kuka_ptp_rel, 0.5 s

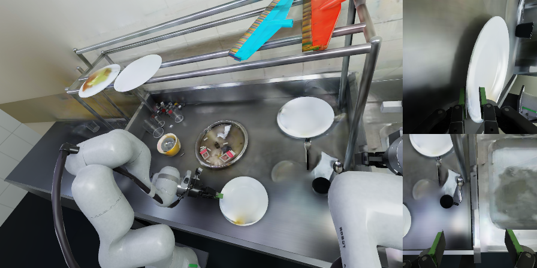R joints -3 -64 -7 -161 -3 125 -7, 346 -356 402, 48 1 -88, 2 -100 0, 88. L joints 25 25 -7 -151 -75 125 91, 335 226 4, 12 -84 -54, -3 -54 84, 22. Camera 0 -205 959, 53 49 -69, 30 -87 -39

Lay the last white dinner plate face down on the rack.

R: GRIP(87.6)
L: PTP_REL {A1 -0.08, A2 0.27, A3 -0.20, A4 0.07, A5 -0.37, A6 0.17, A7 0.19}
L: GRIP(22.4)
